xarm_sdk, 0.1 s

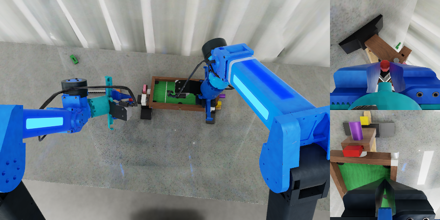R 425 -100 127, 0 22 -98, -100 3 1, 0. L 437 126 111, 47 -73 -50, 71 -3 71, 15. Camera 138 -2 750, 38 2 -92, 4 -100 0
right.set_servo_cartesian([425.2, -99.9, 126.6, 179.4, 12.5, -92.0])
right.set_gripper_position(0)
left.set_servo_cartesian([437.1, 125.8, 110.9, 125.2, 29.9, 52.4])
left.set_gripper_position(148)

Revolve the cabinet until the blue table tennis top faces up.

right.set_servo_cartesian([425.3, -100.0, 126.6, 179.4, 12.5, -92.0])
left.set_servo_cartesian([437.2, 125.7, 110.8, 125.2, 29.9, 52.3])
left.set_gripper_position(33)
